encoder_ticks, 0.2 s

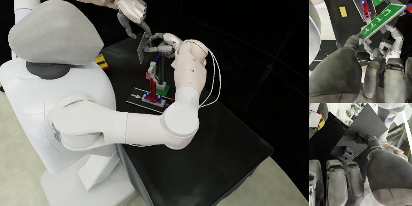R joints 90 -38 7 80 -50 40 17, 415 22 375, -67 62 -41, -72 -68 14, 60, tips -54 -63 202, -51 -136 201, -22 -78 97, -3 -80 91, 16 -85 80. L joints 152 -48 -29 116 -75 27 4, 389 44 435, 21 -2 -98, 72 -68 17, 40, tips -46 73 197, -45 122 198, -25 78 97, -3 80 93, 15 86 83. Camera -18 -594 950, 36 49 -79, 80 -61 -1
3073,1616,2124,2963,1479,2509,2247,60,-54,-63,202,-51,-136,201,-22,-78,97,-3,-80,91,16,-85,80,3772,1500,1720,3366,1198,2356,2089,40,-46,73,197,-45,122,198,-25,78,97,-3,80,93,15,86,83

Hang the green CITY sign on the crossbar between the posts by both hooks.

3073,1616,2124,2963,1479,2508,2247,44,-54,-63,202,-51,-136,201,-22,-78,97,-3,-80,91,16,-85,80,3772,1500,1720,3366,1198,2356,2089,20,-43,79,195,-43,116,196,-25,78,97,-3,80,93,15,86,83
